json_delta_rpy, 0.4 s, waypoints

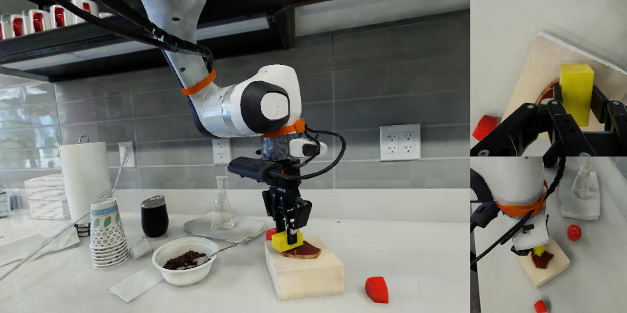R 470 -168 103, 2 -1 -100, 59 81 0, 29. Camera -17 -312 333, 88 46 -11, 46 -89 -7

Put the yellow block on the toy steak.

{"arm": {"position": {"x": 14.8, "y": -18.5, "z": 2.7}, "rotation": {"roll": 0.5, "pitch": 1.2, "yaw": -0.3}, "grip": 0.00}}
